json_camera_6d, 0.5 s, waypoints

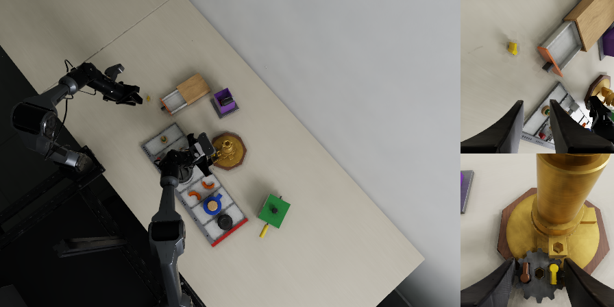R -68 -4 1381, 58 -12 81, 42 89 -17, 50. L -337 -188 1341, 55 26 79, 83 -10 -55, 27. Camera 1387, 0 -20 -98
{"right": {"position": [-0.068, -0.004, 1.381], "rotation": [0.696, -0.440, -0.568, 0.424, 0.889, -0.170], "gripper": 0.050}, "left": {"position": [-0.337, -0.188, 1.341], "rotation": [0.064, -0.961, 0.270, 0.832, -0.098, -0.546], "gripper": 0.027}}

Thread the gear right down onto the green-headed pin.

{"right": {"position": [-0.092, -0.026, 1.349], "rotation": [0.698, -0.450, -0.557, 0.434, 0.885, -0.172], "gripper": 0.045}, "left": {"position": [-0.343, -0.178, 1.336], "rotation": [0.344, -0.938, 0.052, 0.789, 0.258, -0.558], "gripper": 0.027}}
